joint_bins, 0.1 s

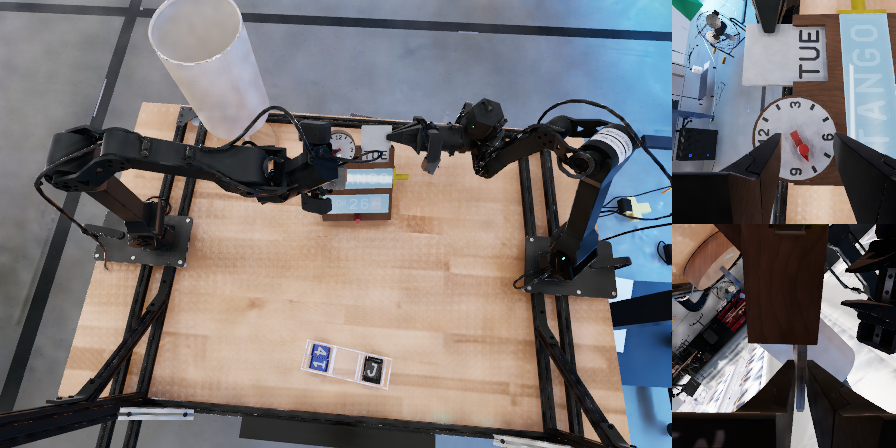R joints -47 115 42 76 -51 -134, 231 -62 177, -7 100 2, -72 -6 69, 5. L joints 8 92 65 -21 -36 29, 151 60 200, 65 -47 -60, -70 -6 -71, 31. Camera -241 29 905, 34 2 -94, 7 -100 0

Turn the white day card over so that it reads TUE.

128 127 128 127 128 128 0 128 128 128 128 128 128 101
